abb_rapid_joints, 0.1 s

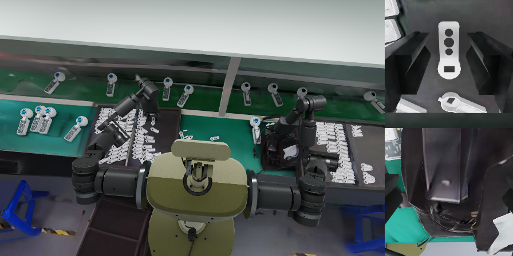R joints -51 59 87 -105 41 138 17, 403 -425 112, 1 0 -100, -3 -100 0, 78. L joints -137 -84 138 -74 -37 103 -48, 517 300 29, 0 1 -100, 7 -100 -1, 32. Camera -199 12 1249, 48 3 -88, 9 -100 2
T_ROB_R: MoveAbsJ [-51.3,59.1,86.6,-104.8,40.8,138.3,17.1], vmax, fine, tool0;
T_ROB_R: g_MoveTo 77.6;
T_ROB_L: MoveAbsJ [-136.9,-84.0,138.2,-73.9,-37.1,103.3,-48.5], vmax, fine, tool0;
T_ROB_L: g_MoveTo 31.6;

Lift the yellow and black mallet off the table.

T_ROB_L: MoveAbsJ [-139.3,-84.0,137.2,-75.5,-38.7,106.7,-49.4], vmax, fine, tool0;
T_ROB_L: g_MoveTo 33.0;
